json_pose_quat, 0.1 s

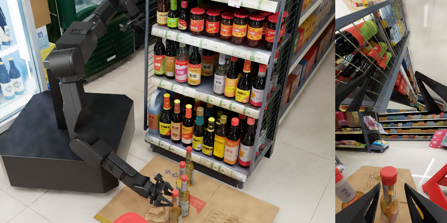R 490 -456 205, 93 -33 -14, -33 -94 1, 55. L 264 296 662, 55 -1 -83, -58 72 -39, 99. Camera 582 -1615 1467, -8 82 -56, 99 10 0
{"right": {"position": [0.490, -0.456, 0.205], "rotation": [0.113, 0.746, -0.126, 0.644], "gripper": 0.055}, "left": {"position": [0.264, 0.296, 0.662], "rotation": [0.265, -0.358, 0.888, -0.113], "gripper": 0.099}}

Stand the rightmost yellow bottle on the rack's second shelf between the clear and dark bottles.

{"right": {"position": [0.493, -0.452, 0.194], "rotation": [0.118, 0.722, -0.120, 0.671], "gripper": 0.056}}
